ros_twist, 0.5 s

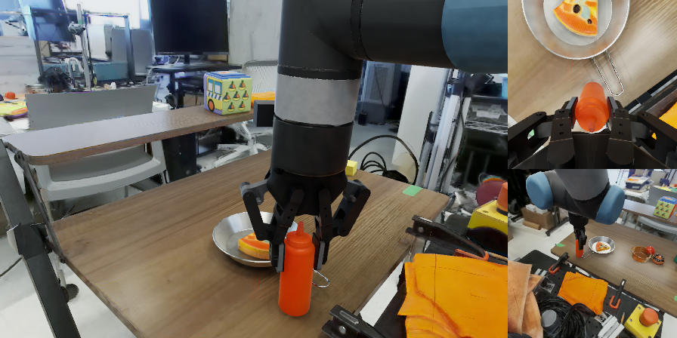R 420 121 74, 0 0 -100, -63 -78 0, 34. Camera 245 400 302, 62 -70 -37, -74 -67 4

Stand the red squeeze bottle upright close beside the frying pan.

twist: {linear: {x: 0.013, y: 0.008, z: 0.051}, angular: {x: 0.00, y: 0.00, z: 0.00}}
gripper: {position: 0.000}
